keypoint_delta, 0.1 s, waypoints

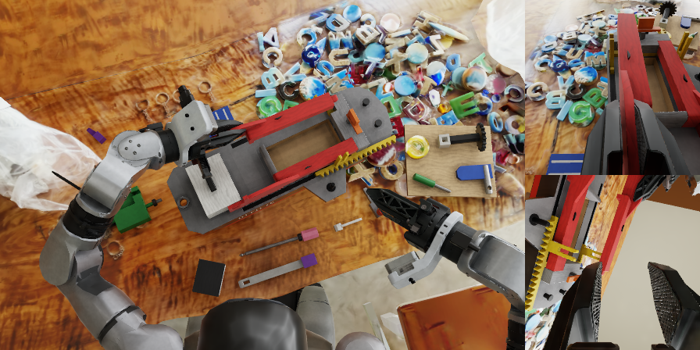R 158 626 113, -72 42 55, -42 -90 14, 31. L -37 686 234, 85 39 36, 39 1 -92, 7. Camera 846, 0 97 23, 100 0 0

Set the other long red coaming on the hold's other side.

R500500500501504499498496501 L498518504499498503504499491
